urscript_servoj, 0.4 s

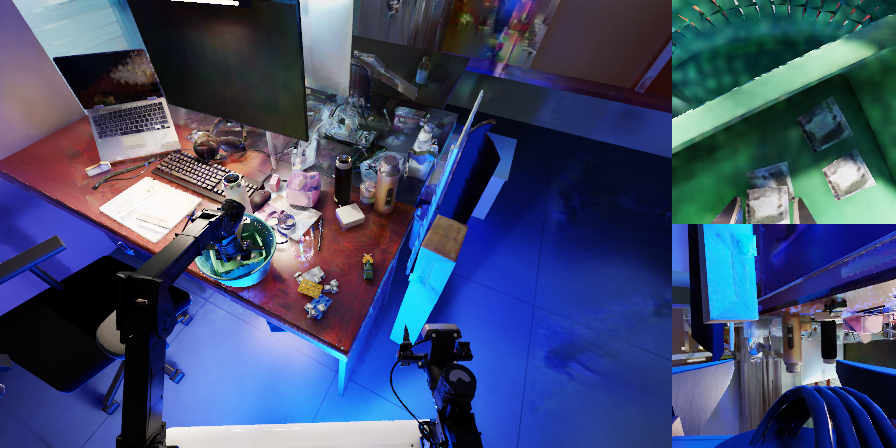R joints -3 3 0 -11 -3 1, 238 -301 88, 96 1 -27, 0 100 4, 88. L joints -12 131 114 -58 -5 -10, 495 201 39, 25 2 -97, -3 -100 -3, 23. Camera -58 -69 839, 65 -3 -76, -3 -100 1
servoj([-0.0456, 0.0477, -0.0003, -0.1888, -0.0546, 0.0186]) # right
rq_move(0) # right
servoj([-0.2158, 2.2835, 1.9873, -1.0136, -0.0857, -0.1828]) # left
rq_move(188) # left

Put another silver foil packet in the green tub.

servoj([-0.2197, 2.2684, 2.0036, -1.0030, -0.0727, -0.1807]) # left
rq_move(165) # left
